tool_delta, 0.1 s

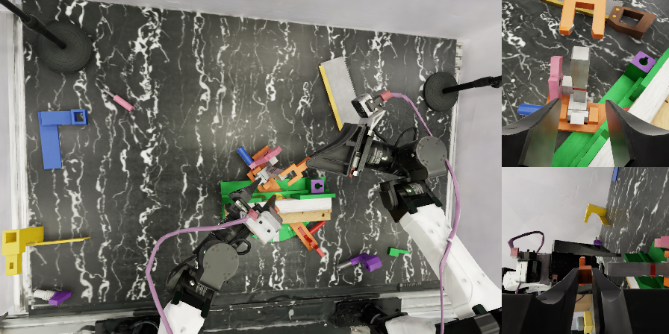R 220 535 -21, -97 9 23, 12 98 13, 13. L 137 594 -91, 73 23 65, 67 -5 -74, 44. Camera 723, 18 98 -7, 98 -18 0

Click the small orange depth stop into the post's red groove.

R523526489507500506487 L495495511491507507499
